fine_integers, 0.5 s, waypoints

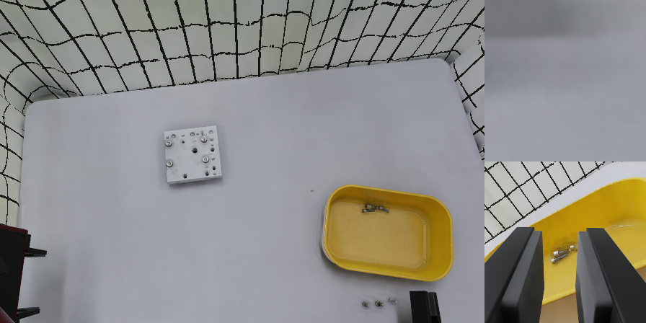R 305 -213 107, 98 -14 -12, -18 -85 -50, 13. L 378 433 132, 0 0 -100, 100 -2 0, 78. Camera 376 111 720, 30 -5 -95, -7 -100 3
30542,-21283,10685,-20560,7140,-18911,1325,37843,43309,13159,-22375,-22027,-13,7756

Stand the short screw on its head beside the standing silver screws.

38167,-24189,13141,-17183,14635,-10667,2928,37841,43309,13159,-22375,-22027,-12,7756
